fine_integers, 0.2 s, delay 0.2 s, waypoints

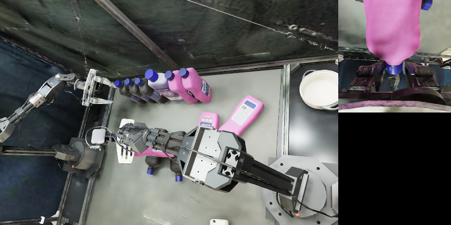R 57 96 181, -13 74 -66, -98 -17 0, 30. L 254 182 221, -9 -82 -57, -92 29 -26, 53. Camera 0 -500 823, 24 54 -81, 16 -84 -51
5704,9629,18095,-18913,15821,8448,2955,25409,18179,22060,12659,-19934,9598,5335

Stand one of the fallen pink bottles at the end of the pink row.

5900,7144,21855,-17467,14345,10363,0,21882,17079,22228,11603,-22262,8989,5398
